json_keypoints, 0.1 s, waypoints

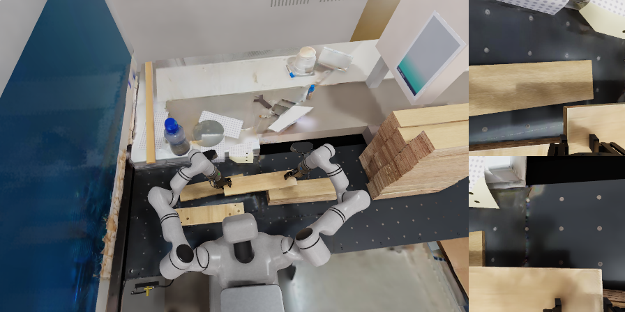R 363 -291 150, 13 19 -97, 5 -98 -18, 52. L 354 48 147, 0 -28 -96, 4 -96 28, 33. Camera -109 29 1288, 49 -3 -87, -11 -99 -2
{"right": {"points": [347.1, -313.4, 266.5, 361.2, -255.2, 156.4, 365.1, -326.1, 143.1]}, "left": {"points": [353.8, 82.1, 261.9, 354.7, 23.0, 154.1, 352.5, 73.8, 139.3]}}

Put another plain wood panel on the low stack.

{"right": {"points": [332.2, -373.2, 266.4, 343.5, -315.2, 156.3, 350.0, -383.3, 143.2]}, "left": {"points": [343.1, 16.1, 270.7, 347.9, -45.3, 164.7, 344.3, 3.0, 148.8]}}
